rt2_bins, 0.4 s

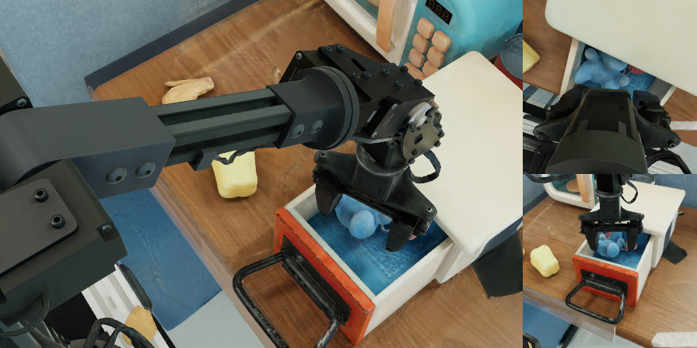R 258 6 89, -9 1 -100, 45 -89 -5, 49. Camera 49 -159 593, 28 42 -86, 83 -55 0

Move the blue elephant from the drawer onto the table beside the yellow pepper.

0 127 128 119 128 127 130 26
